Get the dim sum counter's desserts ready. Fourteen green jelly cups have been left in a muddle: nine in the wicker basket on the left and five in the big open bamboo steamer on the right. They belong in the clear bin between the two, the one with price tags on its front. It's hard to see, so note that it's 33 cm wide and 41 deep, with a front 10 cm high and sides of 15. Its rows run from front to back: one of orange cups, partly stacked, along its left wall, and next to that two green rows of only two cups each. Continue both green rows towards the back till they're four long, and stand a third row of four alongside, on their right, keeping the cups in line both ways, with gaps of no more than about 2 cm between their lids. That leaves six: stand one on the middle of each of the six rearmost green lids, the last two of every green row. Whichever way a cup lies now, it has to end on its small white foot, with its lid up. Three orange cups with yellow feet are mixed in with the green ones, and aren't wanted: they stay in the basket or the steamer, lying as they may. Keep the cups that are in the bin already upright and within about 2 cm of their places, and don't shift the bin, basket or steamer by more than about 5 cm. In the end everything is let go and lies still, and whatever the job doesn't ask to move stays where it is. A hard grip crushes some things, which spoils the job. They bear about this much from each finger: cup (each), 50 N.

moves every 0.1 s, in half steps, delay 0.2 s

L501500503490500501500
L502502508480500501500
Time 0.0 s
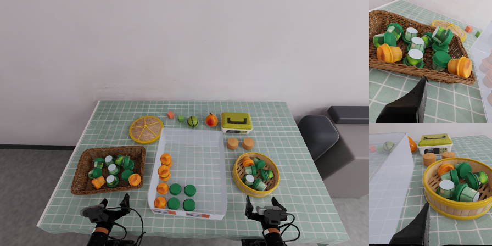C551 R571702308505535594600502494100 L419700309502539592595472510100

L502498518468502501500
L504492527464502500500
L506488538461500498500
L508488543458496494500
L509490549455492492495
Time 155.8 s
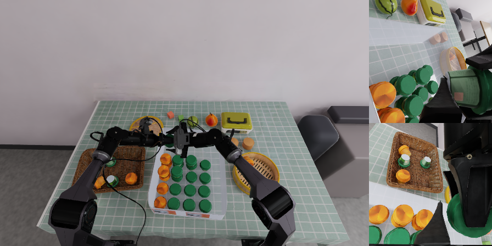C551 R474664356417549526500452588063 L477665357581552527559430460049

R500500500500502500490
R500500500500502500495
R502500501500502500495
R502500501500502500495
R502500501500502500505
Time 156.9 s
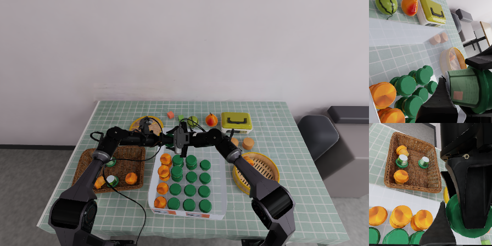C551 R474664357417548528502453588059 L477665358581552528559430460058

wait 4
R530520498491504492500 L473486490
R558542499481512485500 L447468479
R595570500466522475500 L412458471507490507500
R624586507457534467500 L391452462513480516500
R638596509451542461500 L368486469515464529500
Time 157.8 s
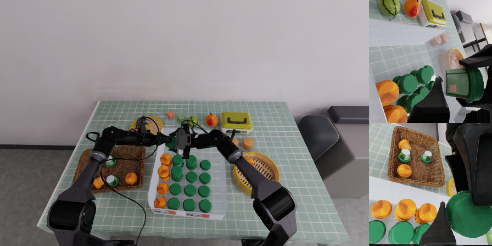C551 R478668356421554527502458591059 L472662357580551530559430461063

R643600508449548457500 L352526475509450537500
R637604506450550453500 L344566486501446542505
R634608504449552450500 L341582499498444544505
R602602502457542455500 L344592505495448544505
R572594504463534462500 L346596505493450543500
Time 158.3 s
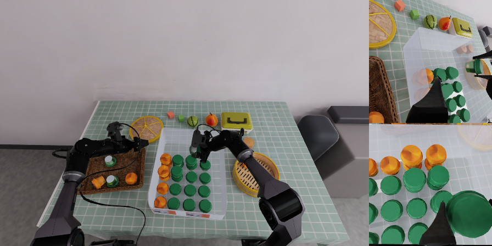C551 R503685357445579525518482597059 L449660352562560551578444472065

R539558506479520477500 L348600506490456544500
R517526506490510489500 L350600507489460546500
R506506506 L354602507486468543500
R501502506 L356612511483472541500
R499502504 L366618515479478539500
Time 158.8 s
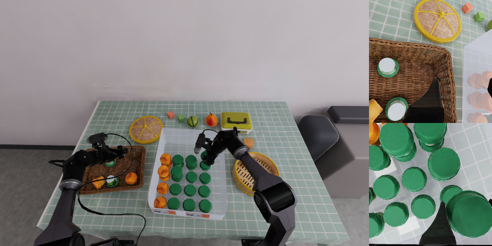C551 R517701356470594515536497593059 L416681354519577561596472505069

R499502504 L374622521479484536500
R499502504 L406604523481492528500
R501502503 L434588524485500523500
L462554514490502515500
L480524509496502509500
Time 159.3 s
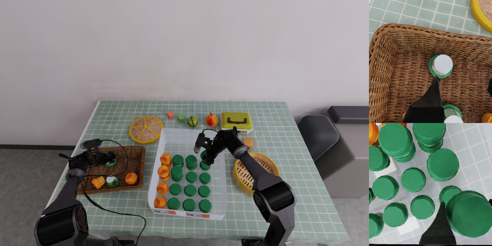C551 R517701357470594515536497593059 L393704358494586550598496519069

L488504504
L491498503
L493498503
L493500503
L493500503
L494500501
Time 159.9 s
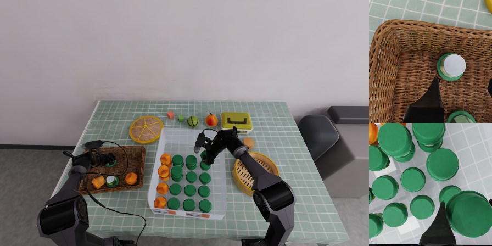C551 R517701357470594515536497593059 L390708359491587548598500518069

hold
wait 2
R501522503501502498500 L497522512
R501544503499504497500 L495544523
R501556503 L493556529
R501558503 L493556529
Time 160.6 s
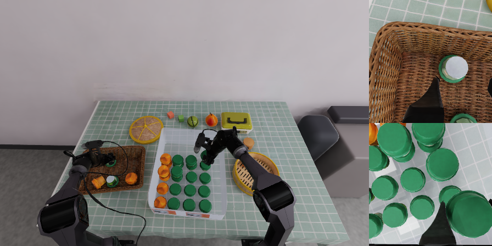C551 R517702357471594515537497593059 L389710360490587548598501518069

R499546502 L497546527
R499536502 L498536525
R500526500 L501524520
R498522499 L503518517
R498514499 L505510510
